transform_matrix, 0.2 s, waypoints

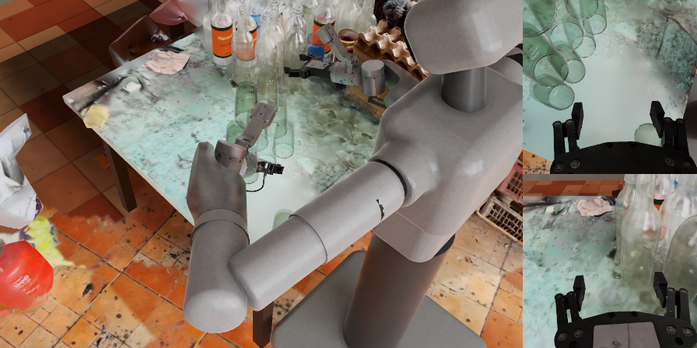R 569 -222 195, 95 14 -28, 14 -99 -2, 70. L 336 139 233, 27 -66 -70, -93 -38 -1, 69. Camera -251 725 1176, 46 -45 -76, -69 -72 2
right matrix: 0.276 0.144 0.950 0.569 0.019 -0.989 0.144 -0.222 0.961 -0.022 -0.276 0.195; gripper: 0.070
left matrix: 0.261 -0.926 0.274 0.336 -0.651 -0.378 -0.658 0.139 0.713 -0.007 -0.701 0.233; gripper: 0.069

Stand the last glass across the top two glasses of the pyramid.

left matrix: 0.263 -0.930 0.257 0.308 -0.657 -0.367 -0.659 0.147 0.707 0.005 -0.707 0.207; gripper: 0.070
